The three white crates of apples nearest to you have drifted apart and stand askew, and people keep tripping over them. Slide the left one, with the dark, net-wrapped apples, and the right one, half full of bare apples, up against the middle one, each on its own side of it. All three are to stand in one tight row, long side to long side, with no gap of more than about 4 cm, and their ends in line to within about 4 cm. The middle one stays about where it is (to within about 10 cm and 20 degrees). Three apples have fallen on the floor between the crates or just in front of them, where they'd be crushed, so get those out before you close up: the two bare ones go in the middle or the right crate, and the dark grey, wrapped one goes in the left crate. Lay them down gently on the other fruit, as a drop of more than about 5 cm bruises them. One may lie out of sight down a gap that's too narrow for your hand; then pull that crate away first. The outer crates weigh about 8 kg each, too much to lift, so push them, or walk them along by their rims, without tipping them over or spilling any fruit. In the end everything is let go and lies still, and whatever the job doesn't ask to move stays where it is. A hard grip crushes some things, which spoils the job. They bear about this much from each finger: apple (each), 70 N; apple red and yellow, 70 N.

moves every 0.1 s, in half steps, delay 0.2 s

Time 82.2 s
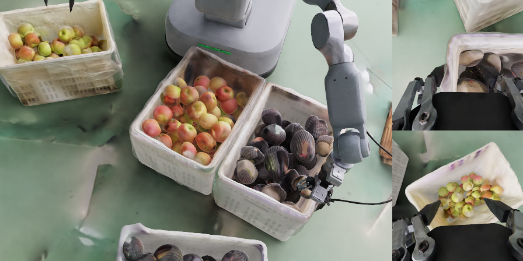C559 R369772551484593465403492522101e428628601 L605806359475593472413492549076e609688455

L410490501503508512500
L394488503505510515500e468498493
L402488502503510514500
L410488503500510515500
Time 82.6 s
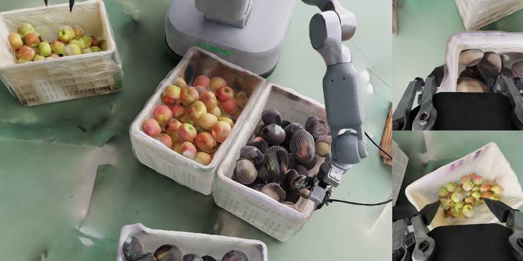C559 R369772551484593465403492522101e428628601 L603806359477594473414493550078e608688455

L441490497499506513500
L459490494498504510500
L472490490499504508500
L473490493500504506500
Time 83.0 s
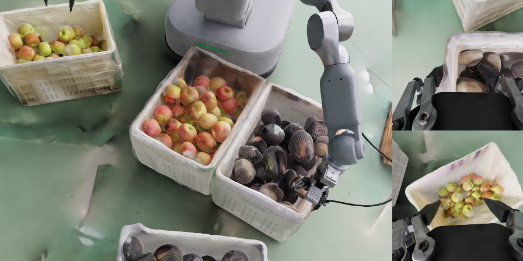C559 R369772551484593465403492522101e428628601 L602806359476593473414493551078e607689455

L484492491498502504500
L491494490
L498494490497500501500
L503496493e494498498
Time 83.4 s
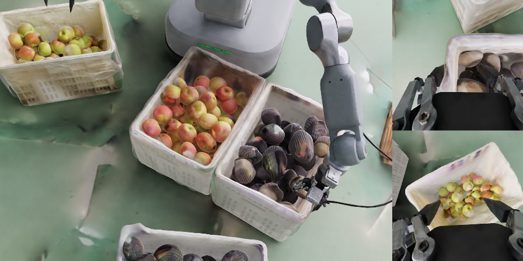C559 R369772551484593465403492522101e428628601 L602805357474593473415491552076e606690455

L508498492
L513500490500500496500
L514502488
L511502489
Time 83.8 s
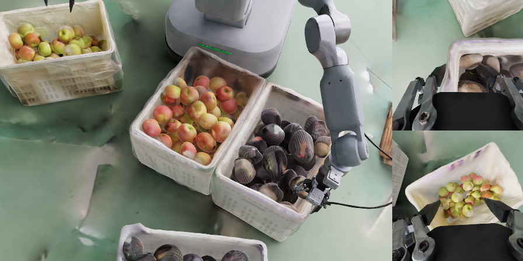C559 R369772551484593465403492522101e428628601 L602804356475593472415492551075e606692455

L511502489499498497500
L508502492
L498500495
L498502495
